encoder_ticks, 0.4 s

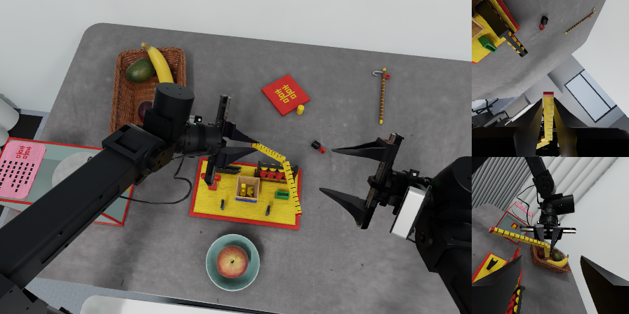R joints -1 85 50 29 -81 -48, 336 -141 280, 16 99 -2, 76 -11 64, 69. L joints -23 104 82 -16 47 -105, 398 -1 220, 21 -88 -43, 78 -12 62, 11. Camera 144 5 765, 38 4 -92, 11 -99 0
2040,3019,2620,2377,1122,1506,69,1783,3231,2983,1863,2579,849,11

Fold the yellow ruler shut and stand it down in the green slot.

2040,3019,2620,2377,1122,1506,70,1784,3241,2954,1914,2577,850,0
